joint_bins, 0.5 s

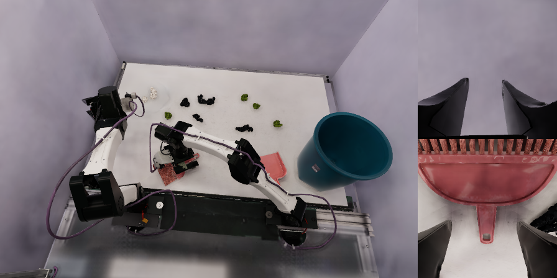R joints 66 146 132 -74 -6 -56, 208 129 20, -8 8 -99, 85 53 -2, 82. L joints 12 69 47 -7 -34 87, 307 507 241, 58 72 -39, -43 -14 -89, 42. Camera -161 19 947, 46 3 -89, 8 -100 1

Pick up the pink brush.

128 128 128 128 129 129 127 128 128 128 128 128 128 128
